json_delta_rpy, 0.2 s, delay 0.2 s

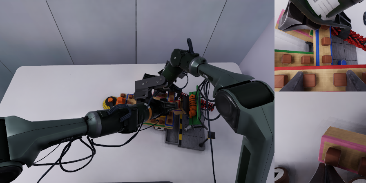R 406 -119 78, 0 31 -95, -29 -91 -29, 0. L 301 -124 161, 52 -51 -68, -17 -84 51, 45. Camera 2 -33 704, 55 -1 -83, -2 -100 0

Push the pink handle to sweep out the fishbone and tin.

{"right": {"position": {"x": 2.5, "y": -1.4, "z": -0.5}, "rotation": {"roll": 0.0, "pitch": 0.0, "yaw": -1.1}}, "left": {"grip": 0.00}}
